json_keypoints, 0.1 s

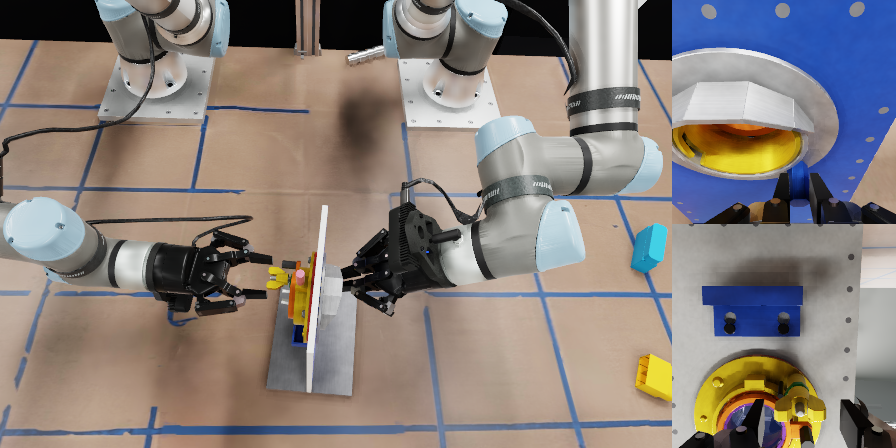R 589 -57 180, 10 100 1, -100 10 0, 53. L 600 62 194, -6 -77 -63, -100 9 -1, 16. Camera 850 11 814, -49 6 -87, 2 100 6
{"right": {"points": [577.5, -176.2, 179.0, 625.3, -60.3, 179.8, 552.6, -53.3, 179.7]}, "left": {"points": [608.0, 154.9, 270.0, 582.4, 64.1, 193.6, 618.0, 60.8, 194.0]}}

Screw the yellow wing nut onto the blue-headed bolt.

{"right": {"points": [578.1, -176.4, 178.6, 625.7, -60.4, 179.7, 553.5, -53.5, 178.8]}, "left": {"points": [608.0, 154.9, 270.0, 590.0, 63.4, 193.8, 610.4, 61.6, 194.0]}}
